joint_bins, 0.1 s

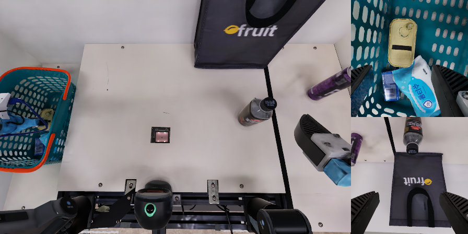R joints 1 41 -66 -2 71 1, 201 -288 483, 76 -3 -65, 1 100 -3, 96. L joints 44 107 -56 -14 27 52, 281 536 138, 27 13 -95, 10 -99 -11, 77. Camera 141 -25 731, 28 1 -96, 1 -100 -1

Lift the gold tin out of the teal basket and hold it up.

128 128 128 128 128 128 255 128 131 128 127 124 128 203
